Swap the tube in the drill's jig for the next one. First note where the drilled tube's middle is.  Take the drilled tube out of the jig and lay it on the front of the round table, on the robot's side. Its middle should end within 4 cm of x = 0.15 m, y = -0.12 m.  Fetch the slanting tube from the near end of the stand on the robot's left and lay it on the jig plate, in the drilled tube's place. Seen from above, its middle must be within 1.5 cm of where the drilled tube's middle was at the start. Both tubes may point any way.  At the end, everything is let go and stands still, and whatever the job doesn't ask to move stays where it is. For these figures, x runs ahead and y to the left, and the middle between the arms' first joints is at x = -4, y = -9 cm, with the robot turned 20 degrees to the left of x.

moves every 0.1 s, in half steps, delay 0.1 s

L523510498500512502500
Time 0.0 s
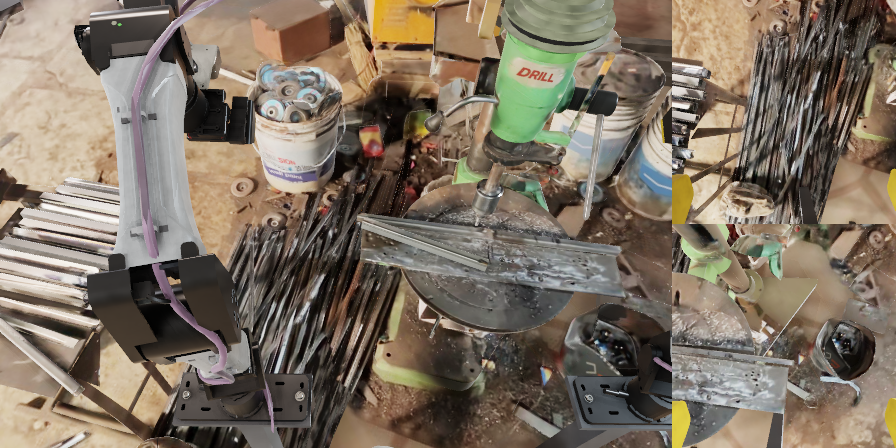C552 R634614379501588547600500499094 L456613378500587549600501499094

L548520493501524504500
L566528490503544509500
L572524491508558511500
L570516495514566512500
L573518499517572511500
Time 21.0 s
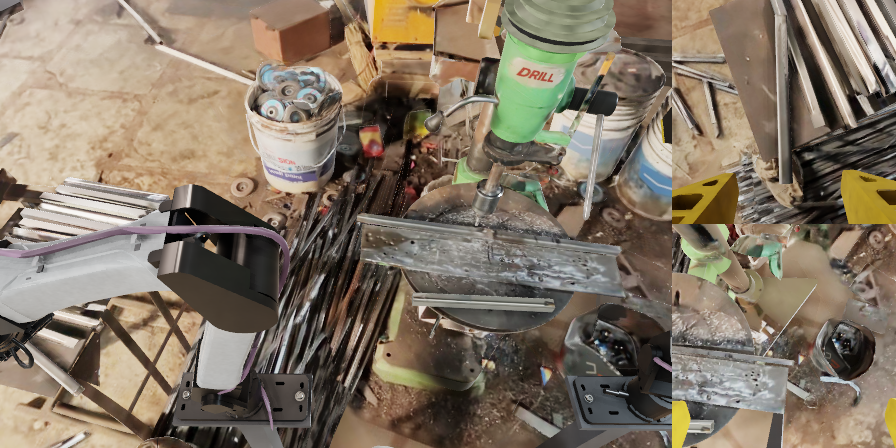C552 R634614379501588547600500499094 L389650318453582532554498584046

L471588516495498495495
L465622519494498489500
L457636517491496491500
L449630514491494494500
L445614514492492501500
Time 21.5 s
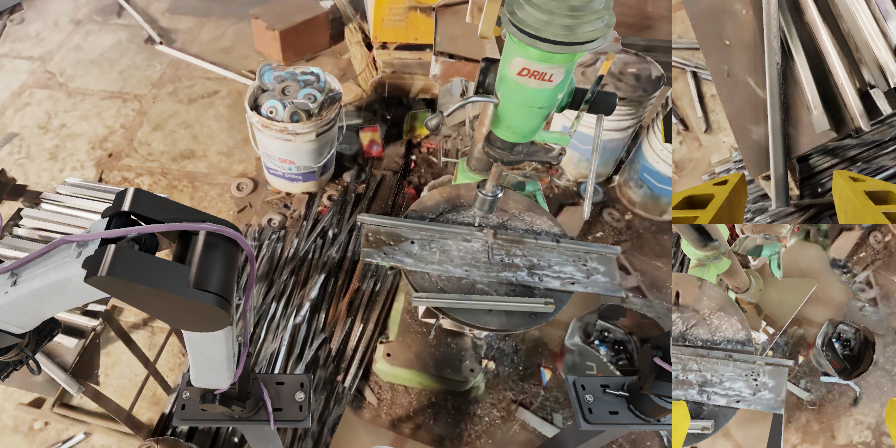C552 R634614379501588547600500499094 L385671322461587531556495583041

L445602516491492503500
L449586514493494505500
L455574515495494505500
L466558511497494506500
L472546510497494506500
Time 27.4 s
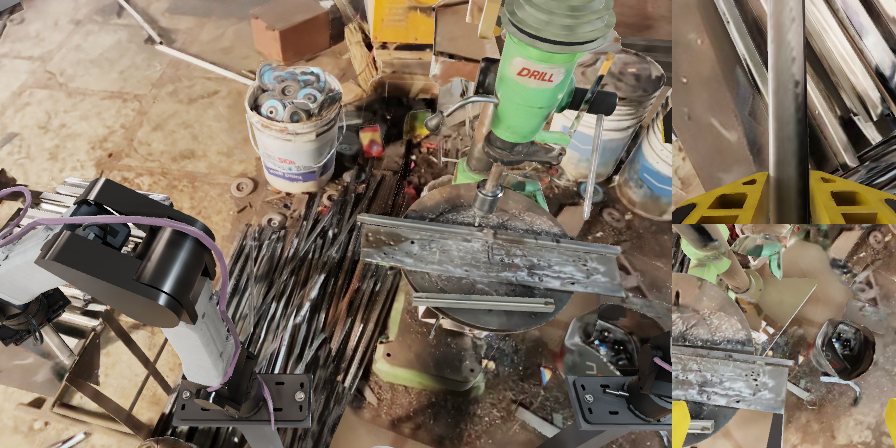C552 R634614379501588547600500499094 L386671338467589533571501570018

L616474599506580499490
L618474596508582501490
L621474590510582502490
L624474587512582500490
L629476581512582500490
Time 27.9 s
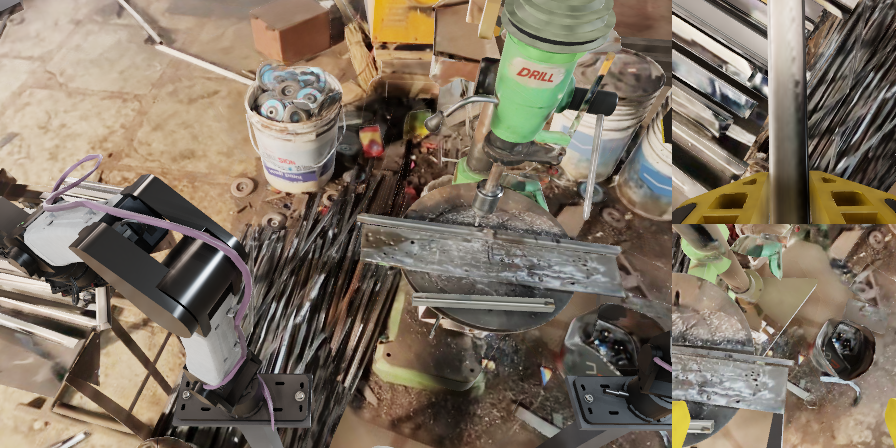C552 R634614379501588547600500499094 L408669357489590543596499526018

L632478576512580498490
L637478570511580498490
L638478563511580496490
L641478557511578496490
L640476551513578496490
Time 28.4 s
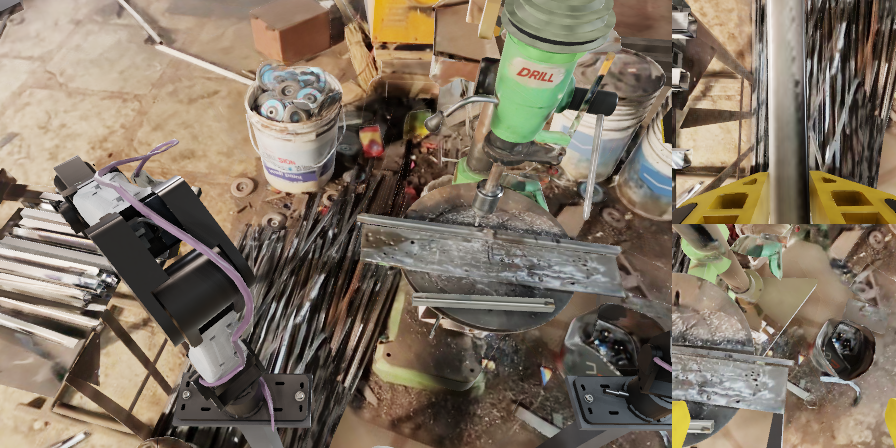C552 R634614379501588547600500499094 L433669371513590542597498474018

L640476547513578494490
L641476543511578494490
L642476539511576492490
L642476539510576489490
L641478533510576489490
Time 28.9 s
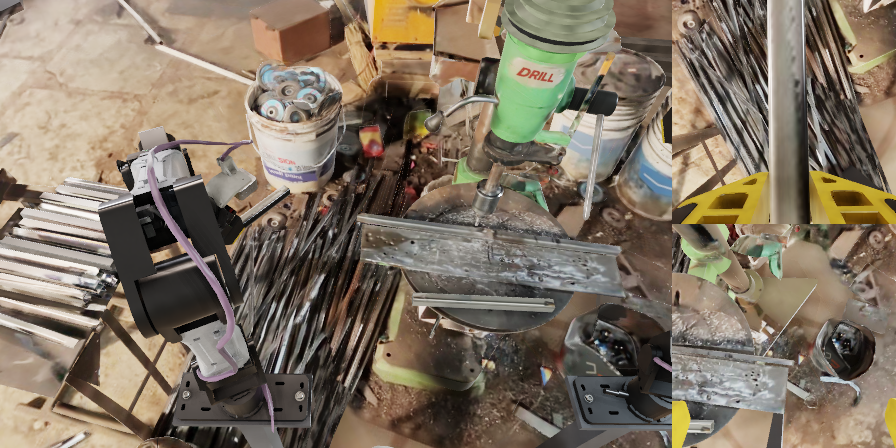C552 R634614379501588547600500499094 L461669379532590530571498429018

L642478527508576489490
L645478519508576487490
L646480513506576487490
L647482507504576486490
L646482501502576486490
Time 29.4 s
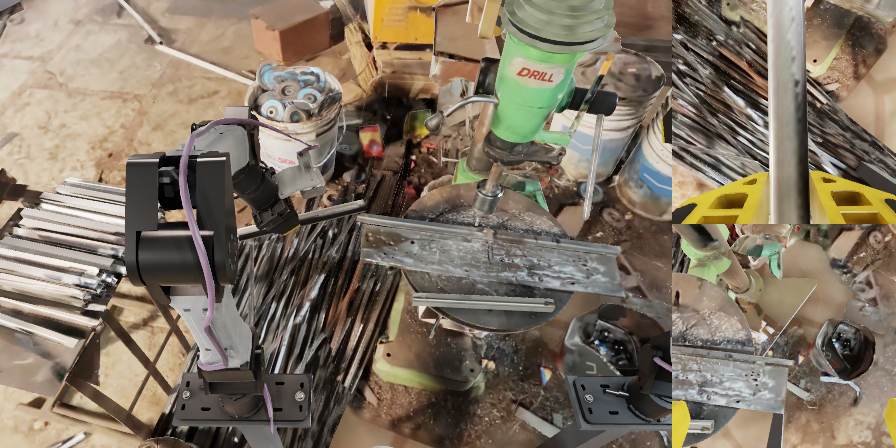C552 R634614379501588547600500499094 L488670383543590510527498404018

L651482492500574486490
L654484484500572486490
L655484480498556486490
L653486478496542485490
L637492479494522487490
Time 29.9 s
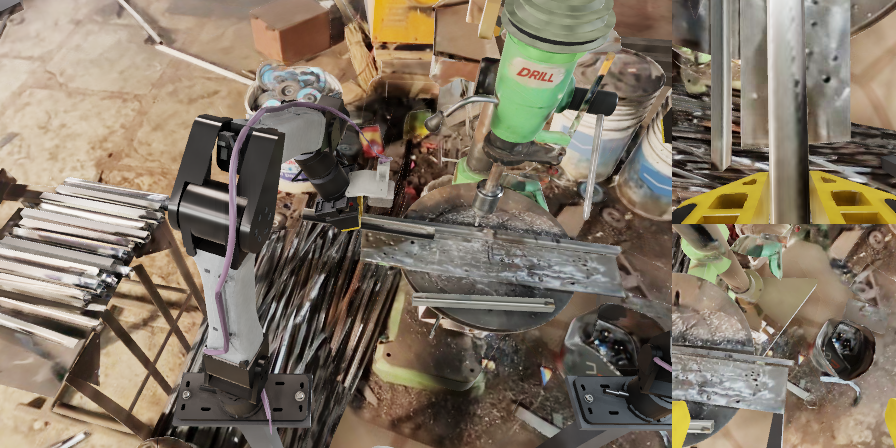C552 R634614379501588547600500499094 L518671383543590492482500402018

L624500483494508487490
L595512489494498487490
L577522498496494487490
L554522507498494488490
L535524508498494489490
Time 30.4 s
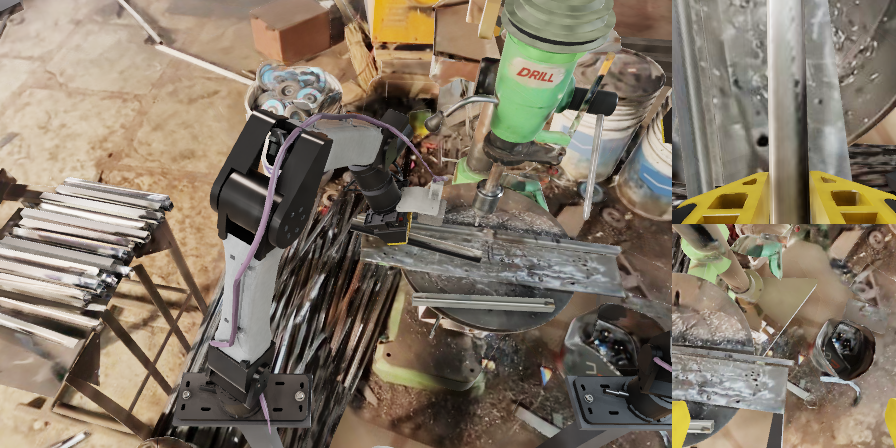C552 R634614379501588547600500499094 L536677379543589487476498403018

L521516505498496489490
L514512500497496491490
L509508497495498491490
L507506495495498491490
L507506495495500493490
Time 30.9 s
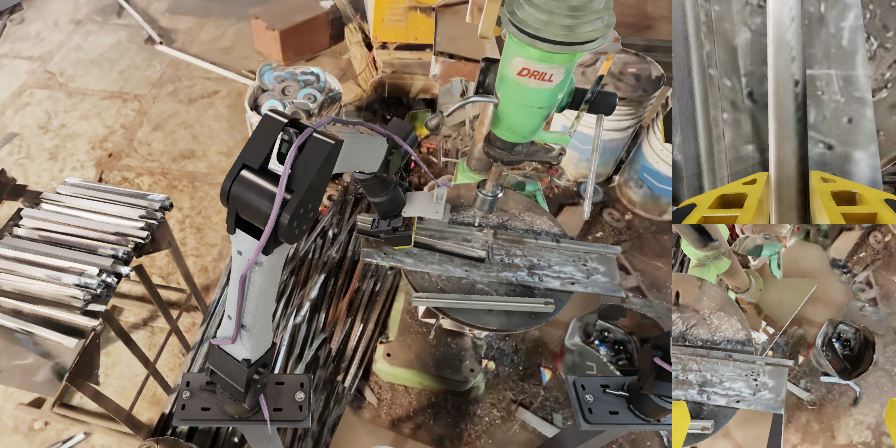C552 R634614379501588547600500499094 L538681381545589489478499403018

L507506493495500493490
L505506493495500493490
L503506492495498495490
L502506490495498495490
L502504490492498497490
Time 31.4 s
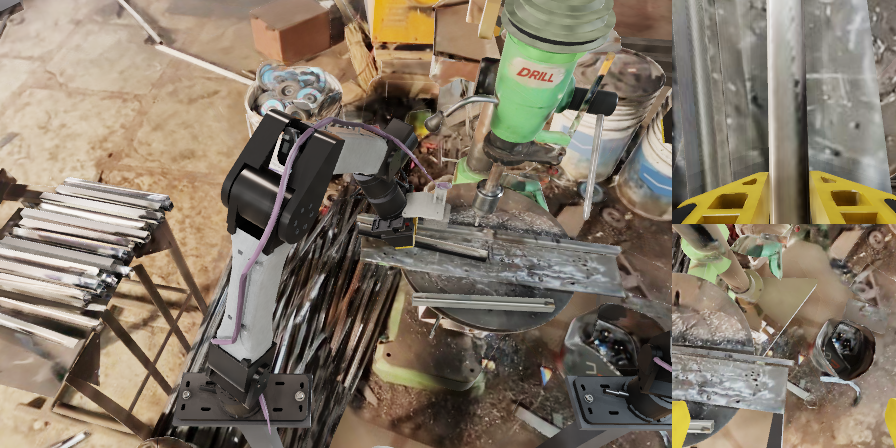C552 R634614379501588547600500499094 L539682381546588490478500403018

L500504490492500497490
L499504492492500497490
L499502492494500497490
L500504490494500497490
L500502490494500497490
L500502490494500497490
L500502490492500497490
L500504490492500497490
L499502492494500497490
L500502490494500497490
L500502490494500497490
L500502490494500497490
L499502492494500497490
L499502492494500497490
L500502490494500497490
L500502490494500499490
L500502490494500499490
L500502490494500499490
L499502492494500499490
L499502492494500499490
L499502492494500499490
L499502492494498499490
L499502492494500499490
L499502492494500499523
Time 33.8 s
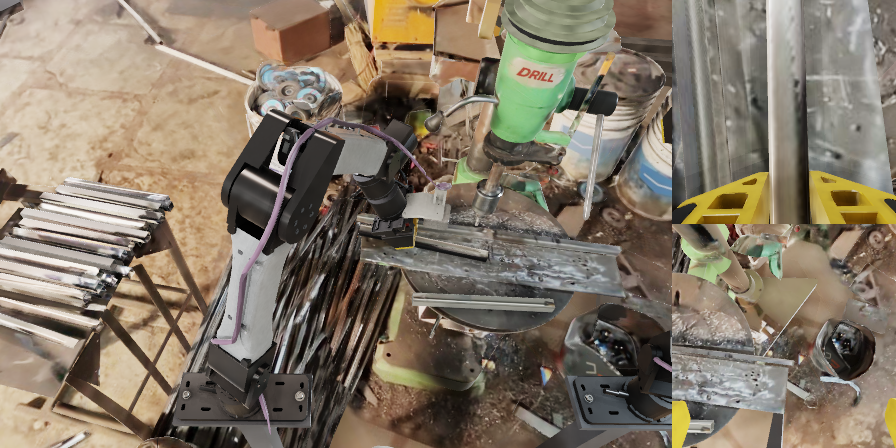C552 R634614379501588547600500499094 L539682381547588490478501403018

L499502492494500499523
L499502492494500499519
L499502494
L499502494
L501502494
L501502494
L501502494
L492484497
L484468497
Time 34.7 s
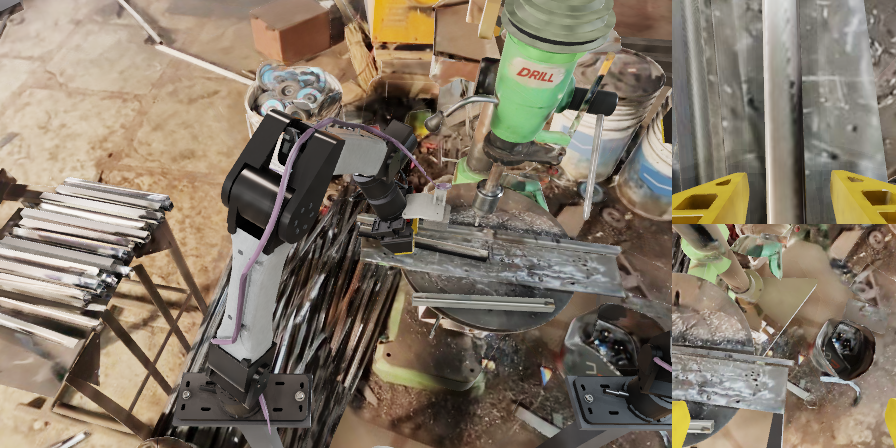C552 R634614379501588547600500499094 L539682381547588489478499403039

L473430494503500496500
L464392494511500492500
L456350485529504482500
L450330470540506478500
L449342453540506476500
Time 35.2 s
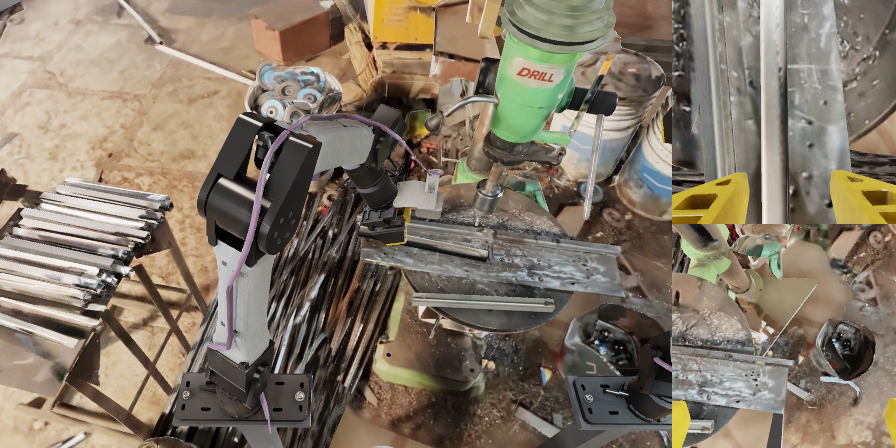C552 R634614379501588547600500499094 L532665379551586496479508403039

L451362450536506477500
L458390457529506482500
L464408462525506484500
L472432469516506488500
L478448474511504492500
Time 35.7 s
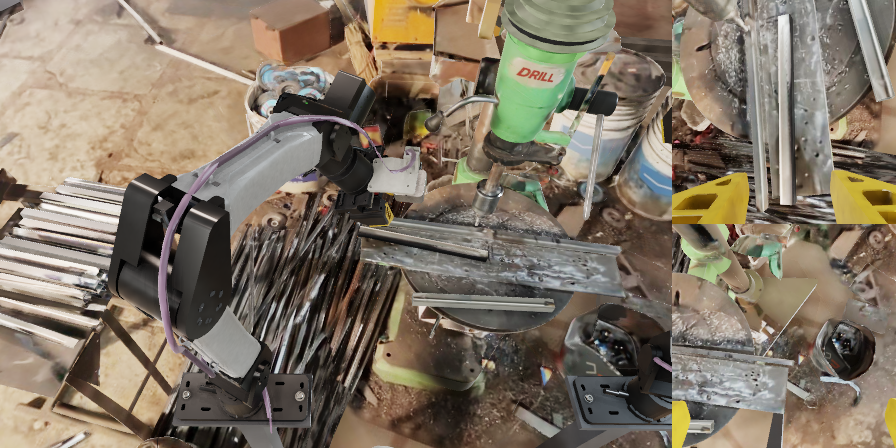C552 R634614379501588547600500499094 L524642371560579512480530407039

L487466482507504495500
L492476489505504497500
L495478493505504495500
L496478497507502495500
L498476500509502495500
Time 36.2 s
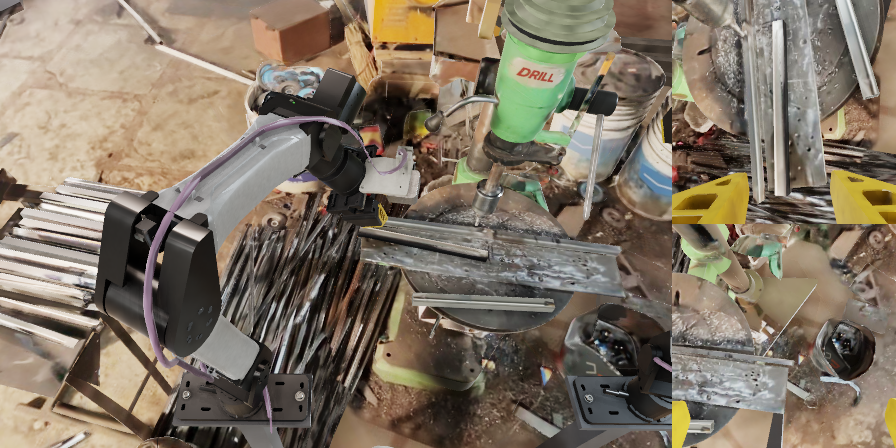C552 R634614379501588547600500499094 L522641369560579511479529407039

L500476498509502495500
L500476500509502495500
L500476500509502495500
L500476500509502495500
L500476500509502495500
L500476500509502495500
L500478500507502495500
L500482500507502495500
L500488502
L500492502
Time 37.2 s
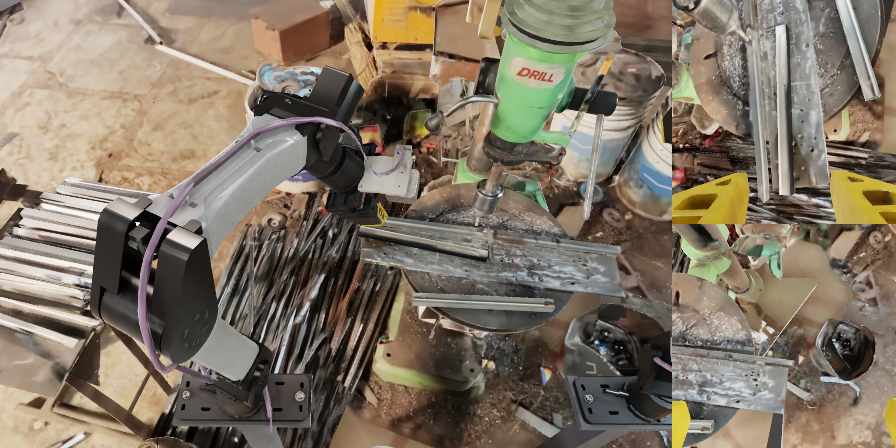C552 R634614379501588547600500499094 L522639369562578513478532408039

L502492502
L502494502
L502494502
L502494502
L502494502
L502494502
L502494502
L502494502
L501496504
L499496504
L499496504
L499496504
L501496504
L501496504
L502498502
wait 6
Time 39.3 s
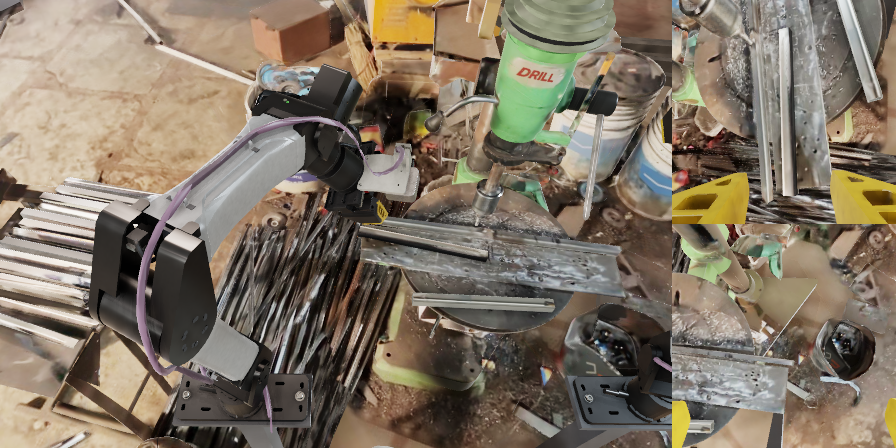C552 R634614379501588547600500499094 L522638369563577513479533408039

done
